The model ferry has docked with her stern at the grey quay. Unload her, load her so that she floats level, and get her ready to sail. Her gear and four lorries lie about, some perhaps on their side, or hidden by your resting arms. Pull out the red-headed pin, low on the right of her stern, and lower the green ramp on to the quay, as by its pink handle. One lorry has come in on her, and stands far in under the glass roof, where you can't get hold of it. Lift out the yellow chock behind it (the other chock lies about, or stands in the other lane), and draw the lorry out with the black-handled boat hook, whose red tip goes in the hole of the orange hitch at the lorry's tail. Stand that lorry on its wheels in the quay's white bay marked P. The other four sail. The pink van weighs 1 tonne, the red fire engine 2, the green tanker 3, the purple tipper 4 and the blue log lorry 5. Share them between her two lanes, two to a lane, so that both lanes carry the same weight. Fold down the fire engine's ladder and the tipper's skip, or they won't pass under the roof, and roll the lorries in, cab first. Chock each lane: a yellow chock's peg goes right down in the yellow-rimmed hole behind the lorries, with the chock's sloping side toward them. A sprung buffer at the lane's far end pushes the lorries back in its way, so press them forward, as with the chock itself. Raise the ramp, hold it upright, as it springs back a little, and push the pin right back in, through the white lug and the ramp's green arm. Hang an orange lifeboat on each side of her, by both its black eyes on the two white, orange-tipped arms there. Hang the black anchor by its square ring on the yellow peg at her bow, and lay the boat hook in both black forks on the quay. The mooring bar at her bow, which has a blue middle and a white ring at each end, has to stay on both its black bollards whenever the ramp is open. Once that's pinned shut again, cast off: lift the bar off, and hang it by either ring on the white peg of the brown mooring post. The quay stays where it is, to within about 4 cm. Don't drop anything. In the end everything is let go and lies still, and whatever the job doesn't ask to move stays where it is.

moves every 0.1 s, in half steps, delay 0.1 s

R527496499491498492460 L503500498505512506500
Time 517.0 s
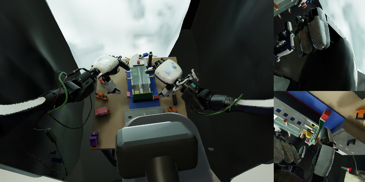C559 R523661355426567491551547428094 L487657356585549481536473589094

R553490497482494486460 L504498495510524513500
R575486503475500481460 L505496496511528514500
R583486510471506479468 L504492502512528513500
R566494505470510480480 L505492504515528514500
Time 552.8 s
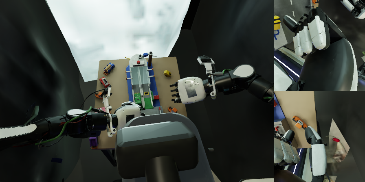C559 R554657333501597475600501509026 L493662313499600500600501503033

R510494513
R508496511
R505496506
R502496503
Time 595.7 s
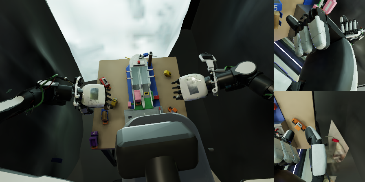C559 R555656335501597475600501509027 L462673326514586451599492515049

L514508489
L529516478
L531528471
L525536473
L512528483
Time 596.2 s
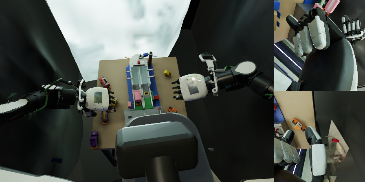C559 R555656335501597475600501509027 L467677323514587453599492515049

L506522488
L504520492
L501516494
L502508496
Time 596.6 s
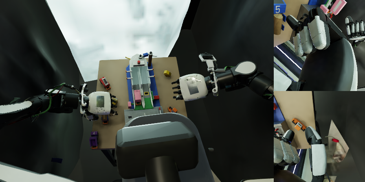C559 R555656335501597475600501509027 L467680322514586452599492514049

L500502500500502500460
L500500500501502502460
L501500502501500502465
L500500500500500500480
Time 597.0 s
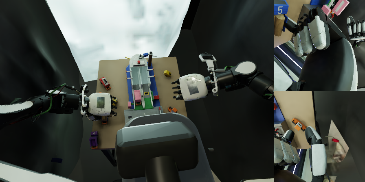C559 R555656335501597475600501509027 L467681321513586452599492514023

L498500501500500500480
L500500500500500500480
L500474500
L500450500
L501456504
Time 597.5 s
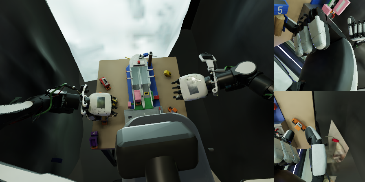C559 R555656335501597475600501509028 L467680321512586450599494513023

L499476508
L497492502
hold
hold
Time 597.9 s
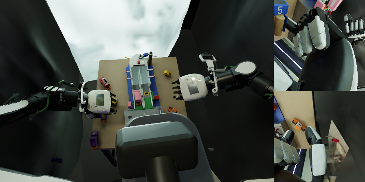C559 R555656335501597475600501509028 L467676321513586451599493514023

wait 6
L508474507504498495490
L512450513507494490490
L518416524512492483490
L521400527514490479490
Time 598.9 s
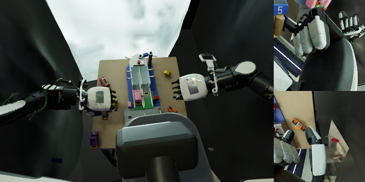C559 R555656335501597475600501509028 L469669323518587454598488516023

L529388531515490476490
L533388527515490476490
L551396527515492476490
L563404520511494479490
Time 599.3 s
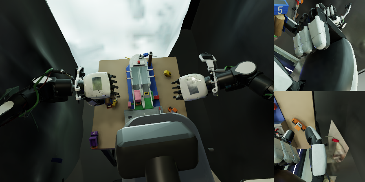C559 R555656335501597475600501509028 L476649328534586462594472520023

L574440509504498489490
L583472497500502497490
L584492492497504502490
L575516483495506506490
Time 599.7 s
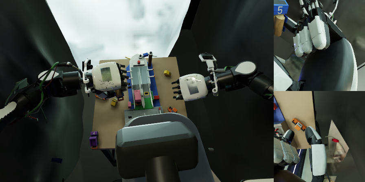C559 R555656335501597475600501509028 L488640329539585464592467522023

L564540479493506510490
L555556473489506516490
L548566471489506518490
L544568472490508517490
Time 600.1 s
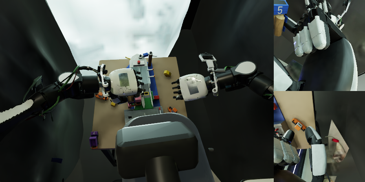C559 R555656335501597475600501509028 L498647326532585459594475521023

L540570470490508517490
L527546479494504509490
L525548481494504509490
L523560480495504514490
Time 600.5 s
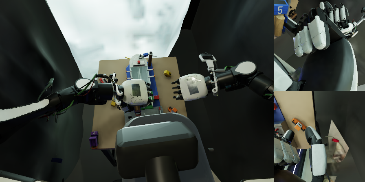C559 R555656335501597475600501509028 L505658321522586454597485519023

L520558483495504514490
L516546495496502505490
L510540513
L498532534
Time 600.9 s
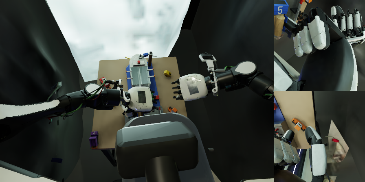C559 R555656335501597475600501509028 L508667320518586452598490518023

L493520548
L495508556
L496504558
L498502544
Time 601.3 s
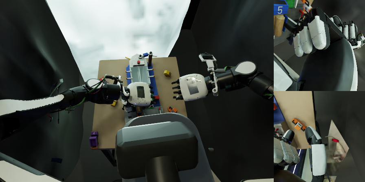C559 R555656335501597475600501509028 L506670329517586451598491518023

L499502536
L499502531
L499502531
L499500526
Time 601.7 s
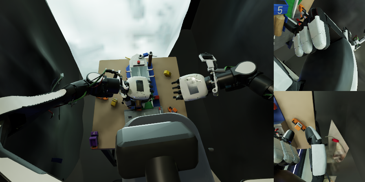C559 R555656335501597475600501509028 L505670334517586451598491518023

L499500521
L499500518
L499502518
L500502520
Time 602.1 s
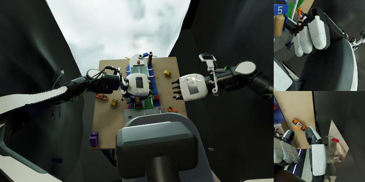C559 R555656335501597475600501509028 L505670338517586451598491518023

L499502518
L500500513
L500500507
hold
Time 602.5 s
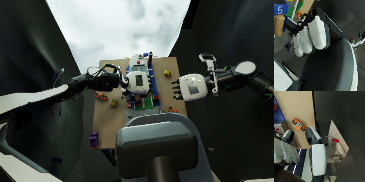C559 R555656335501597475600501509028 L505670340517586452598491518023

hold
hold
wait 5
L500500500498500501519
L500500500498500501519
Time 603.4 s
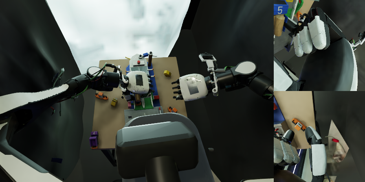C559 R555656335501597475600501509028 L505670340517586452598491518023

L500500500500502500516
L499502498501502502510
L499502498501500502507
L499502498500500500505
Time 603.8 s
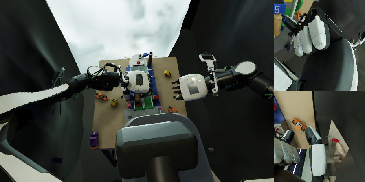C559 R555656335501597475600501509028 L505669340516586452598491518032

hold
hold
L495476504
L490452510
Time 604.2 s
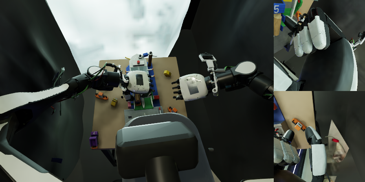C559 R555656335501597475600501509028 L505669340516586451598492518033

L485446514513504498500
L478458511525506496500
L472474499530510497500
L467480493533510497500
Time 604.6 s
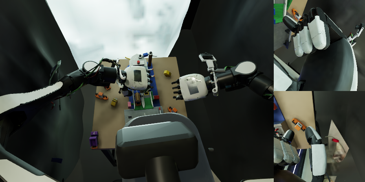C559 R555656335501597475600501509028 L503661342515591461599489512033

L463490491532510499500
L460496490532510499500
L460500490532510499500
L459504489532510499500
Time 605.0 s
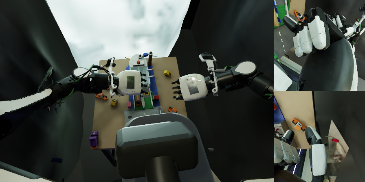C559 R555656335501597475600501509028 L497658342515598484599485500033

L460508487532510499500
L459510489532510499500
L460512487530512500500
L460516487530512500500
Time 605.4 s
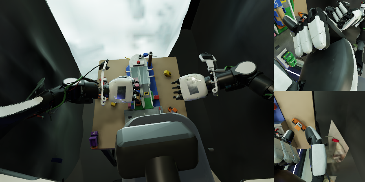C559 R555656335501597475600501509028 L491659341517598508598484488033

L462516489530512500500
L462518489530510500500
L461520492532510499500
L461524492530512500500
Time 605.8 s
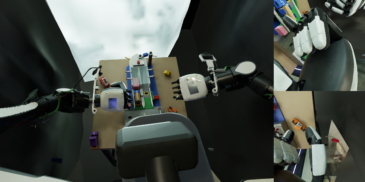C559 R555656335501597475600501509028 L485660340520593531596487476033

L461528492530512500500
L466528491530512500500
L470532490527512499500
L474532492523510497500
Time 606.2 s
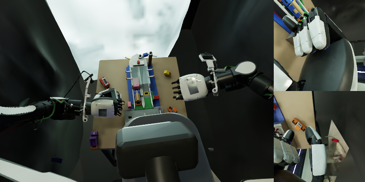C559 R555656335501597475600501509028 L478663339524582552594494465033

L479528496518508497500
L484526495512506499500
L488520497512504499500
L489518498512504499500
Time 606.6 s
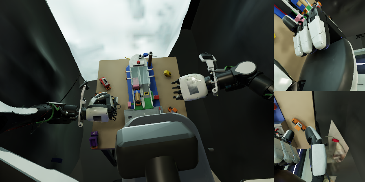C559 R555656335501597475600501509028 L475667338528574561592498460033

L490518497510504500500
L490516497510504500500
L492514499509504498500
L494510499
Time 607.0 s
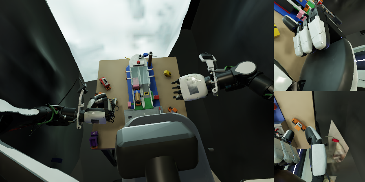C559 R555656335501597475600501509028 L472669338531568566590502457033

L498506501
hold
hold
hold
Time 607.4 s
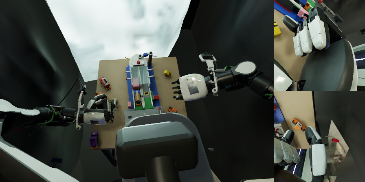C559 R555656335501597475600501509028 L472670338531568566590502456033

L505522494
L513544488500496500500
L516560488
L517562492
L512540499
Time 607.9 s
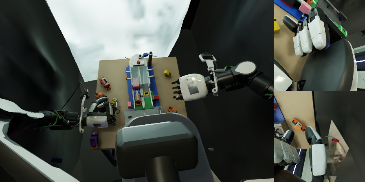C559 R555656335501597475600501509028 L474677337530568567591502458033

L507530502
L504526505
L501518504
L501510502
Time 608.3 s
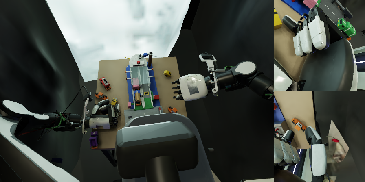C559 R555656335501597475600501509028 L475683338530568567591502458033

L502504499500500500465
L502504499500500500465
L502504499500500500478
L500504500500500500485
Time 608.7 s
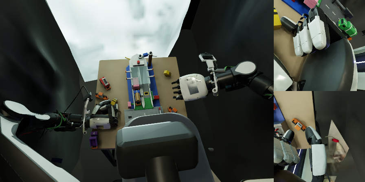C559 R555656335501597475600501509028 L475683338530567567591501458019

L500504500498500501485
L500502500498500501485
L500490500
L500476500
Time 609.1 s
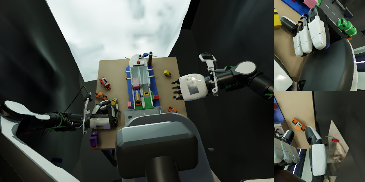C559 R555656335501597475600501509028 L475683338530568567591501458018

L500464500
L498456501
L496466505
L496480505
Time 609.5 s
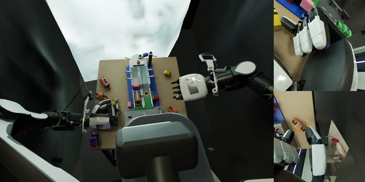C559 R555656335501597475600501509028 L475679337530569566591502458018

L500488503
L501490502
L501490502
L501494502
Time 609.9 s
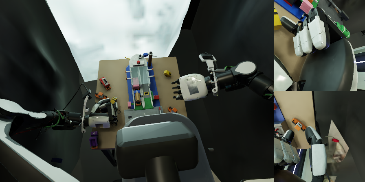C559 R555656335501597475600501509028 L475678337530569566591502458018

L500496500
hold
hold
hold
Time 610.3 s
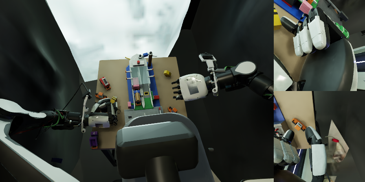C559 R555656335501597475600501509028 L475677337530568566591501458018

hold
L510478497487496502490
L520458493474492505490
L527438492471488505490
L524436495470486507490
L522442493469488509490
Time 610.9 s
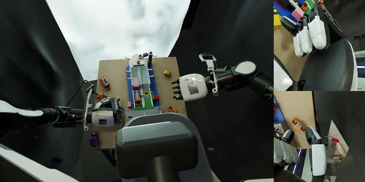C559 R555656335501597475600501509028 L480672335524581553593496463018

L524446495470488507490
L523452497472486506490
L525458496472486506490
L526464498471488505490
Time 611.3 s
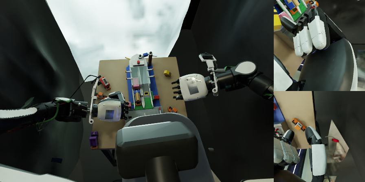C559 R555656335501597475600501509028 L485664333515595528596493474018

L527466499471488505490
L528472501472488506490
L528474501474488505490
L531478501475488504490
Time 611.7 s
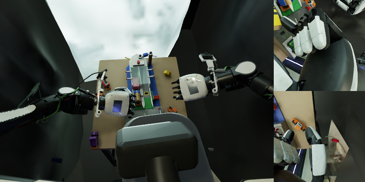C559 R555656335501597475600501509028 L488661331509599508598493482018

L533480500474488502490
L536484498471490502490
L538486497470492503490
L537492499471490505490
